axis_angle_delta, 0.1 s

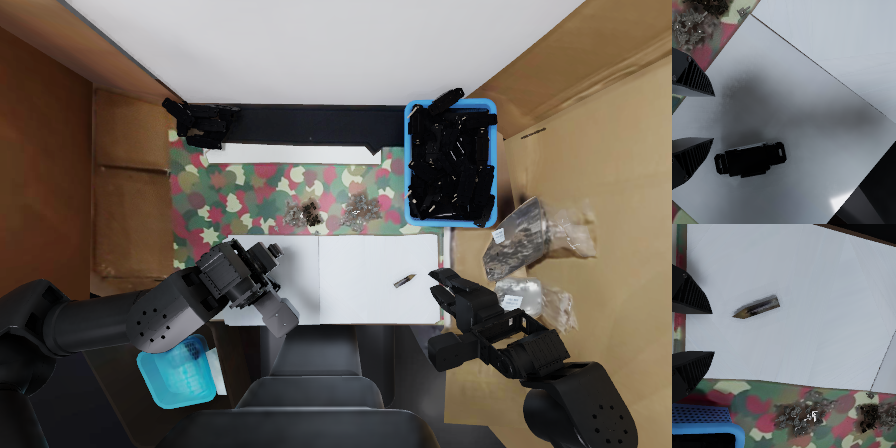R 183 -253 80, 29 33 -90, 92 15 35, 31. L 231 106 60, -2 -1 -100, -60 80 1, 36. Camera 323 -52 801, -3 1 -100, -1 -100 -1

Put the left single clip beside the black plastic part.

right position: 2.2 -4.9 1.7; rotation: 0.52 0.38 -0.76 12.1; gripper: 3.2
left position: 5.3 -0.6 -1.3; rotation: 0.00 -0.16 -0.99 9.0; gripper: 3.0
